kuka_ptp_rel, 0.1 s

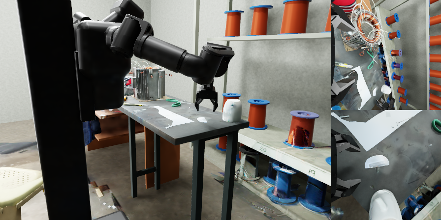R joints -61 -46 57 -105 -83 89 -10, 437 -173 74, 15 21 -97, 78 -63 -1, 72. L joints 57 49 113 -137 85 78 -36, 255 441 380, 78 -31 -55, -37 -93 0, 107. Camera -347 -1065 388, 50 83 -26, 86 -52 0

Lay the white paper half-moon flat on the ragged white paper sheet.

R: PTP_REL {A1 -2.20, A2 2.27, A3 3.37, A4 2.45, A5 0.75, A6 0.21, A7 1.16}
R: GRIP(66.4)
